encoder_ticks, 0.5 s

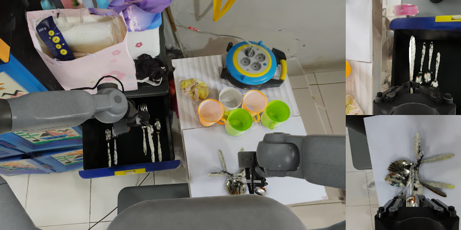R joints 90 39 -151 140 56 -41 -24, 214 -283 66, -5 -6 -100, 100 -6 -5, 24. L joints 135 59 -74 -104 10 -11 31, 435 55 25, 8 -31 -95, -10 94 -32, 7. Camera 102 -17 976, 36 -2 -93, -6 -100 0
3067,2496,329,3642,2687,1576,1776,24,3582,2716,1208,860,2165,1926,2397,7

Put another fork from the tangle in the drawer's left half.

3067,2521,320,3641,2713,1578,1795,24,3591,2718,1217,874,2173,1924,2385,0
